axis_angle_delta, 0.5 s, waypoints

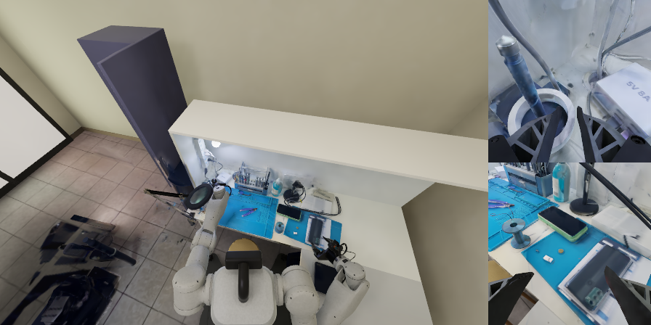R 254 -412 150, 76 27 -58, 35 -94 2, 82. L 705 251 61, 71 36 -60, 43 -90 -2, 22. Camera -72 -26 1251, 64 3 -77, 0 -100 -3

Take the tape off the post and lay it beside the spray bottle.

left position: 0.7 0.1 -1.6; rotation: -0.36 0.24 -0.90 0.1; gripper: 2.1
